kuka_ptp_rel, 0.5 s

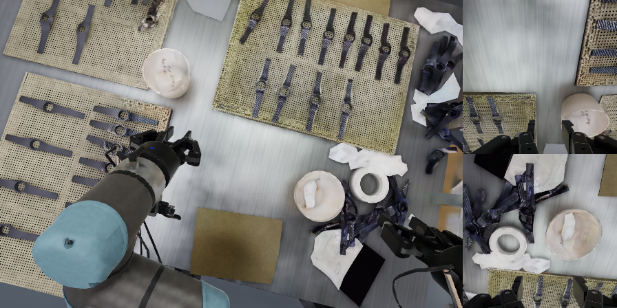R joints 71 -111 123 -123 -87 -6, 424 -145 267, 37 4 -93, -9 100 1, 62. L joints 62 -101 130 -153 -86 -7, 511 338 224, 56 -3 -83, 4 100 -1, 36. Camera 443 226 708, 10 -2 -99, 20 -98 4

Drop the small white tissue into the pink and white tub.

R: PTP_REL {A1 -0.10, A2 0.15, A3 -0.06, A4 0.09, A5 0.18, A6 -0.12}
R: GRIP(61.7)
L: GRIP(35.8)
